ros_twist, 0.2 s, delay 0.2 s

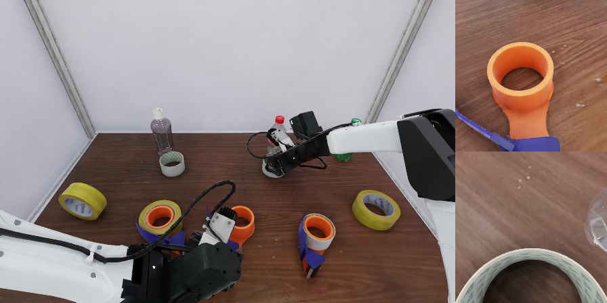R 513 -160 34, 49 40 -77, 62 -79 -1, 77. L 190 11 84, 74 -38 -55, -47 -88 -2, 65. Camera -80 6 575, 77 0 -63, 0 -100 0

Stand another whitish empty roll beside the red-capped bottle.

right_twist: {linear: {x: 0.002, y: -0.001, z: -0.005}, angular: {x: 0.02, y: 0.00, z: 0.01}}
right_gripper: {position: 0.074}
left_twist: {linear: {x: 0.000, y: 0.000, z: 0.000}, angular: {x: 0.00, y: 0.00, z: 0.00}}
left_gripper: {position: 0.066}
